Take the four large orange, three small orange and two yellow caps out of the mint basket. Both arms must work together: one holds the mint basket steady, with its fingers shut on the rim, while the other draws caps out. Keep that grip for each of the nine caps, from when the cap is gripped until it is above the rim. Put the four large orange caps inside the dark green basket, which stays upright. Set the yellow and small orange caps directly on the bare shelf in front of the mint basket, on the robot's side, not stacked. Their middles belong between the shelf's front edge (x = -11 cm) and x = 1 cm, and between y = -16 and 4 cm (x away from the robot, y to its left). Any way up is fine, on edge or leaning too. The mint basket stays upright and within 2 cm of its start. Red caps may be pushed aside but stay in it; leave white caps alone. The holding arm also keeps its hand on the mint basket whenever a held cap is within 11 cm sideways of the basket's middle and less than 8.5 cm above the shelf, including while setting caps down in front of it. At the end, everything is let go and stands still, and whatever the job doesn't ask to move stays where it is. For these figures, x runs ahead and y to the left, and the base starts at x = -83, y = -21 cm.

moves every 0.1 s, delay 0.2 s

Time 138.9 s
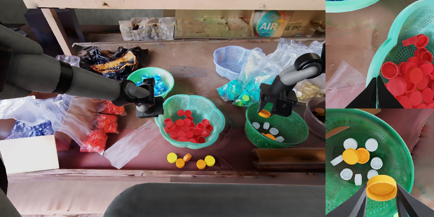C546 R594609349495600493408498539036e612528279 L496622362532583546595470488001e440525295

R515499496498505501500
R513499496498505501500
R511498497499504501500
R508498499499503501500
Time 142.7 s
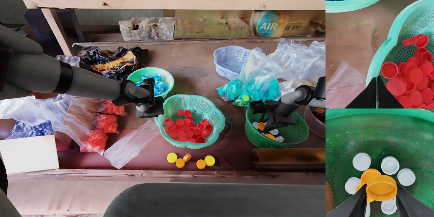C546 R599628348483599502504499600036e615528273 L496622362532583546595470488001e440525295

R500507499
R499508499
R499508500
R499508500
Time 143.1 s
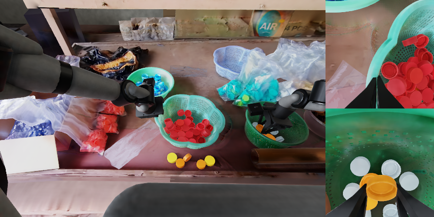C546 R598631348482598502506499600036e614530274 L496622362532583546595470488001e440525295

R500506500
R501503500500500499514
R502500500500500499511
R502500500500500499506
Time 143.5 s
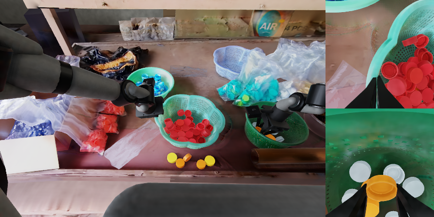C546 R598634348482598501506500600038e614531275 L496622362532583546595470488001e440525295

hold
hold
hold
hold
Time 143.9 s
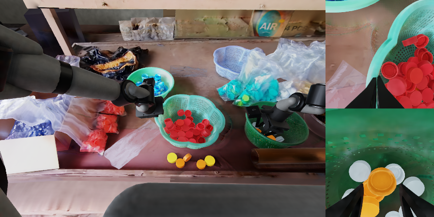C546 R598634348482598501507500600046e614531275 L496622362532583546595470488001e440525295

hold
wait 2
R503477500
R505454500
R501439501501497500500
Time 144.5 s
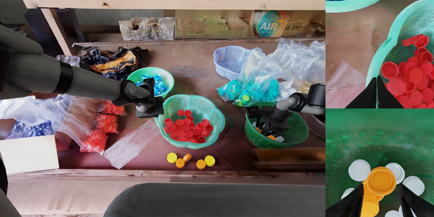C546 R598634347483598501506500600046e614530274 L496622362532583546595470488001e440525295

R497438502502495500500
R482459498502488501495
R472475496502483502495
R469490494501480502494
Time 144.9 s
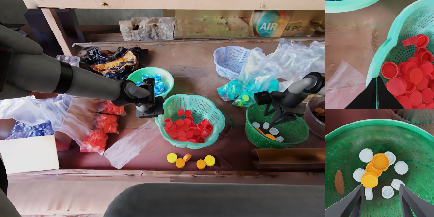C546 R598614348484599502501498600045e615521269 L496622362532583546595470488001e440525295

R468496493501480501500
R468498494502480501494
R465497494502479502500
R467497496502480501495
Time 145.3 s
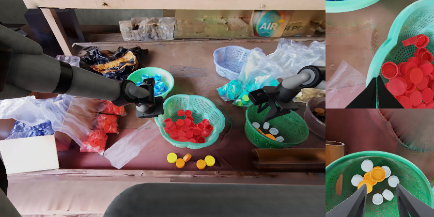C546 R588611347483598500477495597037e615519268 L496622362532583546595470488001e440525295

R467497496502480501500
R466498494502479501494
R466498494502479501500
R467497494502480501494
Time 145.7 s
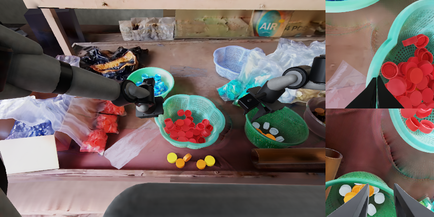C546 R576611346482598499451492587031e614520271 L496622362532583546595470488001e440525295

R467497495502480501500
R467497494501479501495e497510511
R467497495501479501500e497511512
R466499494502480501495
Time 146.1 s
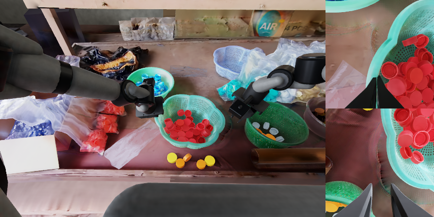C546 R564611344482598497430489571023e612523275 L496622362532583546595470488001e440525295

R468501491501480501500
R467499492501479501494
R468498494502479500500
R469498496502480500494
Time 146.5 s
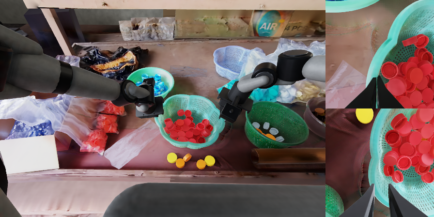C546 R552610343482598495414486549017e610527280 L496622362532583546595470488001e440525295

R471499496502481501500
R471499496502481501500
R471499495502480500500
R470500496502480500500
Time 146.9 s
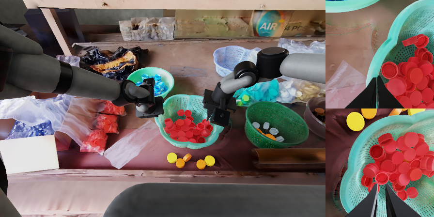C546 R540610342482598493404484523010e606530287 L496622362532583546595470488001e440525295

R469502496502480501500
R472513495502482501495
R476522495502485500495
R481521495500489500495
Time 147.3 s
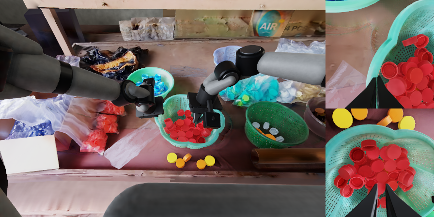C546 R528612341484598493401484496008e599535294 L496622362532583546595470488001e440525295

R489518495499494501500
R494516497
R498515498
R500513498500499500506
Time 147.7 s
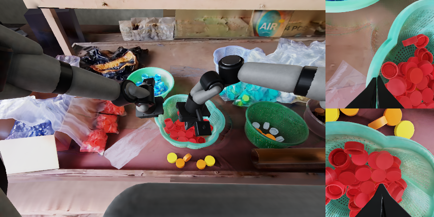C546 R522620340485598492403483484000e594542298 L496622362532583546595470488001e440525295

R498509498
R498507498
R499507499
R499506499
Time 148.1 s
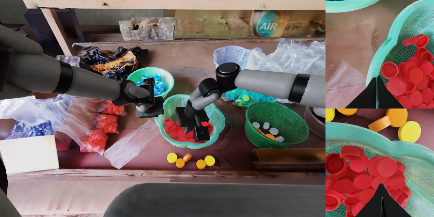C546 R522625339485598492403483483000e594546298 L496622362532583546595470488001e440525295

R499506499
R499506499
R499503499
hold
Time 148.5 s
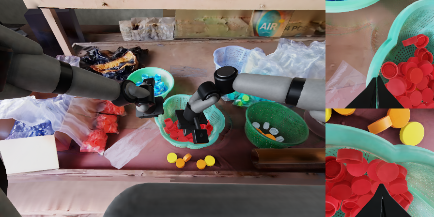C546 R521628339485598492403483483000e593548298 L496622362532583546595470488001e440525295

hold
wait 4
R508499510498507500500
R516499521496514501500
R513499516497511501500
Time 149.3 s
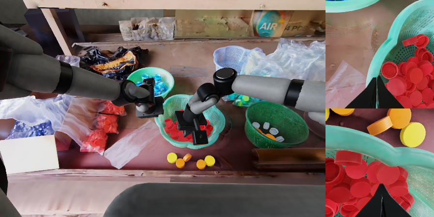C546 R521629339484598491403483484000e593548298 L496622362532583546595470488001e440525295

R512500513497510500500
R511500511495511501500
R514500515496512500500
R507499509498506500500
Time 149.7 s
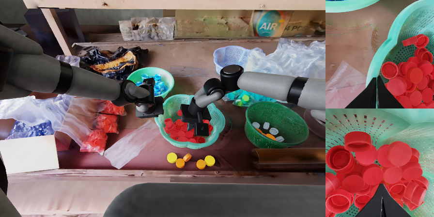C546 R526629346481598490402481500000e593548298 L496622362532583546595470488001e440525295

R505500506498505501500
R505499506497506501500
R506499506497506501500
R505499506498505500500
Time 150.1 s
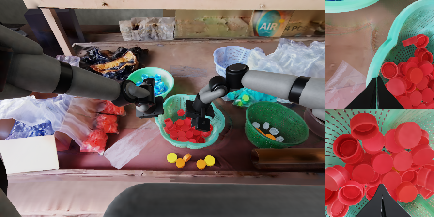C546 R530629351480597489402481510000e593548299 L496622362532583546595470488001e440525295

R503499505498504500500
R503499505498504501500
R503499505499505501500
R503499503499504501500
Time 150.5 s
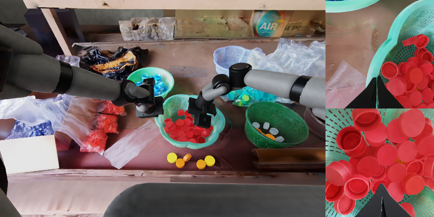C546 R532629353479597488403481517000e593548299 L496622362532583546595470488001e440525295

hold
hold
hold
hold
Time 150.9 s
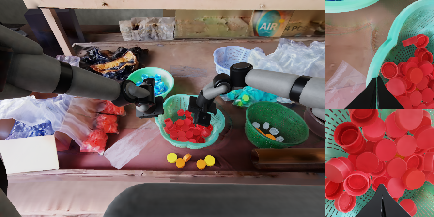C546 R532629354478597488404480520000e593549299 L496622362532583546595470488001e440525295

hold
hold
hold
R500502500
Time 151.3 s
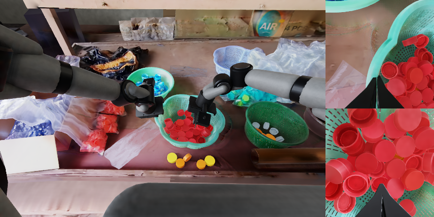C546 R532629354477597488404480521000e593549299 L496622362532583546595470488001e440525295

R500505500
R500507499
R499507499
R499507500
R498507500
R498507500
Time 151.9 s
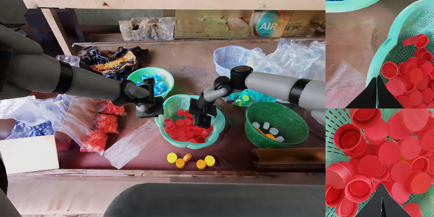C546 R533632354477596487405480522000e593550299 L496622362532583546595470488001e440525295

R498504500
R496503500
R494503500
R492504499
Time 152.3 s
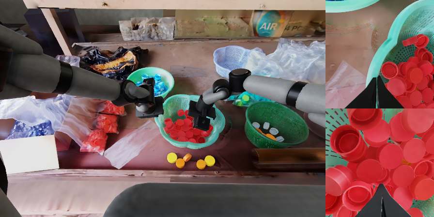C546 R532634353477596487405480522000e592552299 L496622362532583546595470488001e440525295

R492504498
R492503498
R493503498
R492502499
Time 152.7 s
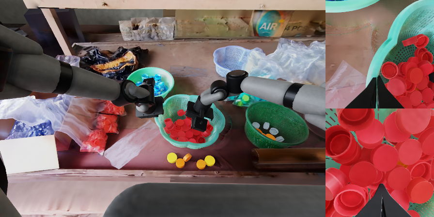C546 R530635353477596488405480523000e591553299 L496622362532583546595470488001e440525295

R491501499
R490500499
R491501499
R491500499
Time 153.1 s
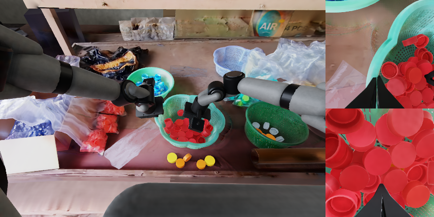C546 R528636353476596488405479523000e590553300 L496622362532583546595470488001e440525295

R491500499
R492501499
R493500499
R494501498
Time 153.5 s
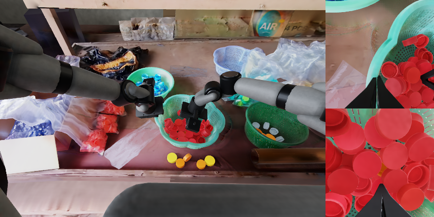C546 R524636353476596488405479522000e589554300 L496622362532583546595470488001e440525295

R494501497
R492500495
R492500495
R490499495
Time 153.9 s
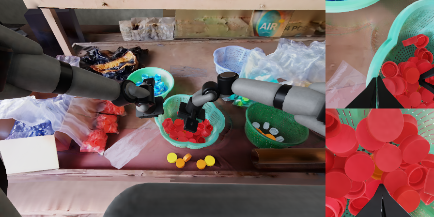C546 R523636353476596488405480523000e588554301 L496622362532583546595470488001e440525295

R490499495
R491499495
R494499494
R496499492
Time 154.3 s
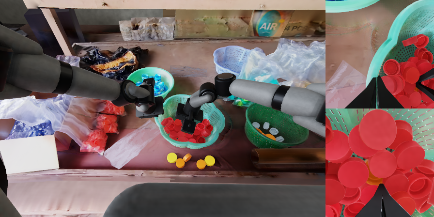C546 R521637352477597488405480523000e588555301 L496622362532583546595470488001e440525295

R497499490
R499499491
R500499491
R498499491
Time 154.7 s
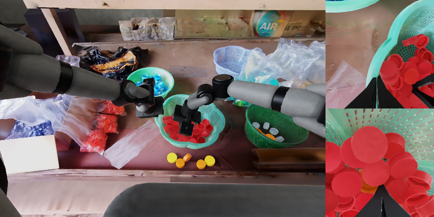C546 R519636349477597488404480521000e588555300 L496622362532583546595470488001e440525295

R498499492
R500498494
R503498494
R505498495
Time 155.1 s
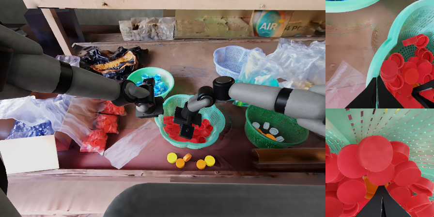C546 R519637347477597488404480521000e590554299 L496622362532583546595470488001e440525295

R505498495
R505498495
R504498494
R505499494
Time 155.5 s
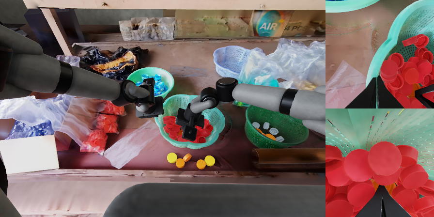C546 R521637345477597488404480522000e592554298 L496622362532583546595470488001e440525295

R502498496
R500498498
R498498498
R497498498
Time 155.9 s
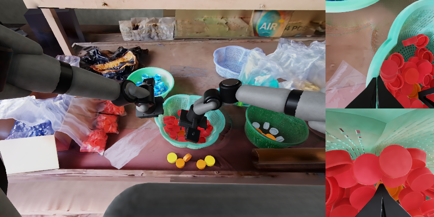C546 R523637344477597488404480522000e594553297 L496622362532583546595470488001e440525295

R497498498
R498498499
R499498500
hold
